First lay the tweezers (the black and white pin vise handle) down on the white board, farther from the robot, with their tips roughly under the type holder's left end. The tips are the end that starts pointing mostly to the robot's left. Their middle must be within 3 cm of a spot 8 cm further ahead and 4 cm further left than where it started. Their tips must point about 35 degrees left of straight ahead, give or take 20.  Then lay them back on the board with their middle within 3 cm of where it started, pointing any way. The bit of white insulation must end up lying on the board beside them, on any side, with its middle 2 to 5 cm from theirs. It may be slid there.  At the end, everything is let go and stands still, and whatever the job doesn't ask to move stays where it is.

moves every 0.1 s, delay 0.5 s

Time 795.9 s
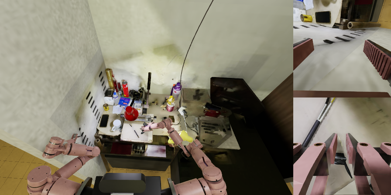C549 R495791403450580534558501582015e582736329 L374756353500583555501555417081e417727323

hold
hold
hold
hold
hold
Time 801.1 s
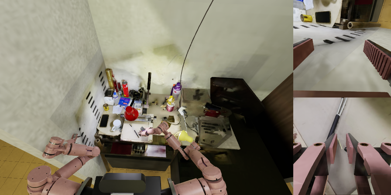C549 R490790391457582537567501574019e577739325 L374756353500583555501555417081e417727323

R498499499
hold
hold
hold
R501505501500501499500
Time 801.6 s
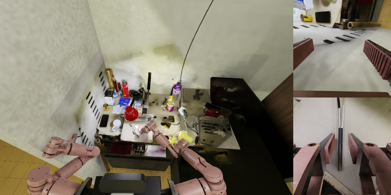C549 R482789393473587541584501554024e558731325 L374756353500583555501555417081e417727323

R502510501
R502511500
R501512500500501500500
R500510500
R500507499
R501503500500500500477
R501501500500500500476
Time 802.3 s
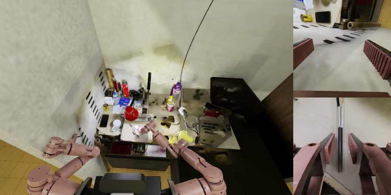C549 R482791393474587541585501553024e557730325 L374756353500583555501555417081e417727323

R500501500500500500489
R500500500500500500493
R500500500500500500493
R500500500500500500493
R500496500
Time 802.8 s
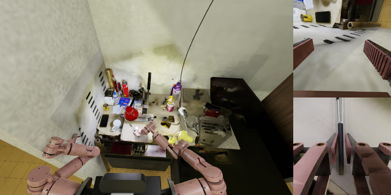C549 R483795393474588541585500553010e558731324 L374756353500583555501555417081e417727323

R500492500
R500488500
R500485500
R500491501
R499497501
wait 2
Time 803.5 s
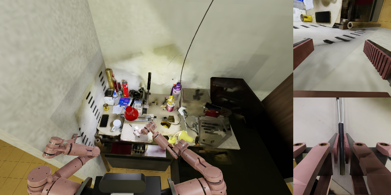C549 R483793393474588541585500553008e557731324 L374756353500583555501555417081e417727323

hold
hold
R507500493500491500493
R513499487500482500493
R518500486500478500493
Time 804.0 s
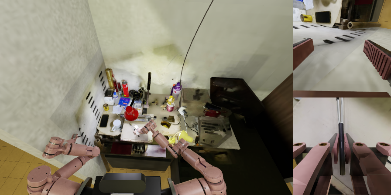C549 R482789393474587541585500553008e559731325 L374756353500583555501555417081e417727323

R520500484500475500493
R521503484500475500493
R520504484500476501493
R516509489500482500493
R510514493500488500493
R505512496500494500493
R502509499
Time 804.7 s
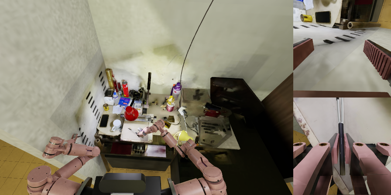C549 R489789385460587527557501582008e573735328 L374756353500583555501555417081e417727323

R500504499500500500517
R500501499500500500517
R500500500500500500513
hold
hold
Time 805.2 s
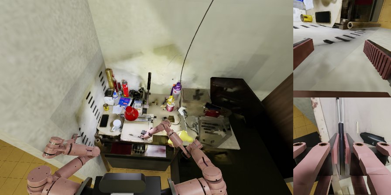C549 R495793380453587516535501594008e583737328 L374756353500583555501555417081e417727323

hold
hold
hold
hold
hold
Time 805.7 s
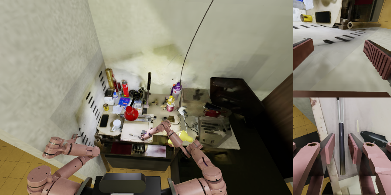C549 R495794380453587516535501594023e583737328 L374756353500583555501555417081e417727323

hold
R500490500
R501480500
R506469495500500500522
R512461491500500500522
R519464488501500500513
R524469484
R520478487
R514484491
R507492496
hold
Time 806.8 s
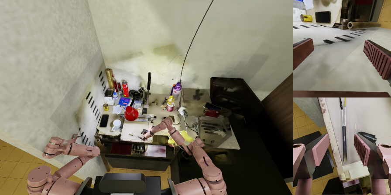C549 R500778376454587516535501594045e587734331 L374756353500583555501555417081e417727323

hold
hold
hold
hold
hold
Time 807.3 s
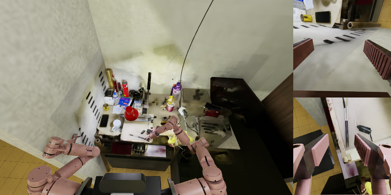C549 R506771371454587517534500594045e593732333 L374756353500583555501555417081e417727323

hold
hold
hold
hold
hold
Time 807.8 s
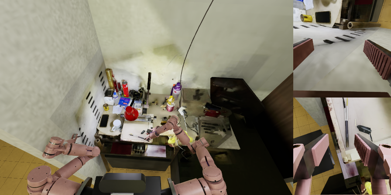C549 R506771371454587517534500594045e593732333 L374756353500583555501555417081e417727323

hold
hold
hold
hold
hold
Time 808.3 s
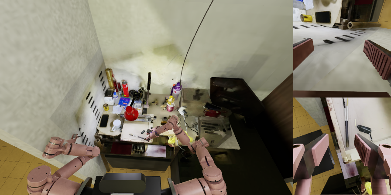C549 R506771371454587517534500594045e593732333 L374756353500583555501555417081e417727323

done
